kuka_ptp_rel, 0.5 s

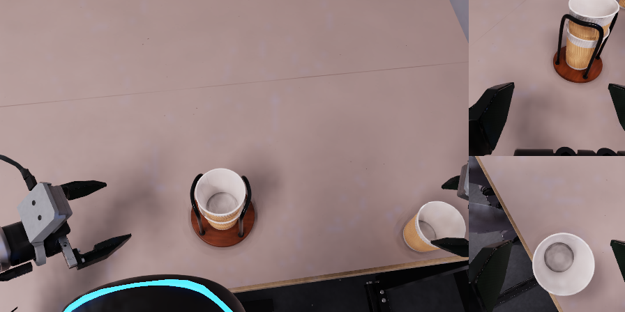R joints -39 -111 73 28 70 -28 75, 180 -346 132, 26 49 -83, 87 -49 -2, 81. L joints -15 50 16 -31 -27 50 -67, 247 105 128, 34 -84 -43, -92 -38 2, 81. Camera 70 -41 678, 39 -6 -92, -14 -99 0

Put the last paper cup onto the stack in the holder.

R: PTP_REL {A1 -0.03, A2 0.03, A3 0.10, A4 -0.22, A5 -0.14, A6 0.13, A7 -0.32}
R: GRIP(81.8)
L: GRIP(81.8)
